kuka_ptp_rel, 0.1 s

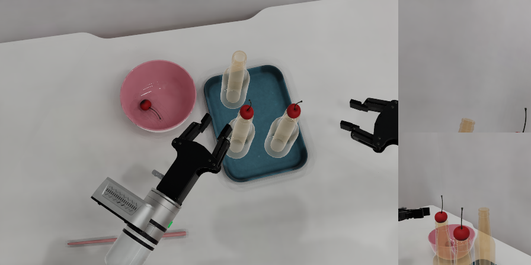R joints 45 77 -56 49 -86 -94 21, 374 -253 194, 58 75 -31, 79 -61 0, 35. L joints -35 -110 3 -53 99 70 0, 392 -19 207, 71 -70 7, -69 -68 26, 34. Camera 120 57 1033, 31 -6 -95, -18 -98 0

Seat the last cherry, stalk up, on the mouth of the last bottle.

R: GRIP(34.0)
L: PTP_REL {A1 0.04, A2 3.60, A3 -0.84, A4 -5.48, A5 -3.33, A6 -3.55, A7 4.71}
L: GRIP(32.7)
